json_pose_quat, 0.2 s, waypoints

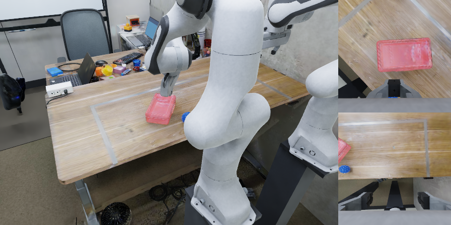R 327 -262 315, 1 0 -100, -4 -100 0, 78. L 464 174 157, 2 2 -100, 71 -70 0, 0. Camera -352 624 727, 71 -39 -59, -48 -88 0
{"right": {"position": [0.327, -0.262, 0.315], "rotation": [0.002, 1.000, -0.018, 0.004], "gripper": 0.078}, "left": {"position": [0.464, 0.174, 0.157], "rotation": [0.004, -0.922, -0.388, -0.014], "gripper": 0.000}}

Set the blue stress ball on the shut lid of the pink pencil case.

{"left": {"position": [0.452, 0.160, 0.154], "rotation": [0.003, -0.923, -0.384, -0.013], "gripper": 0.041}}
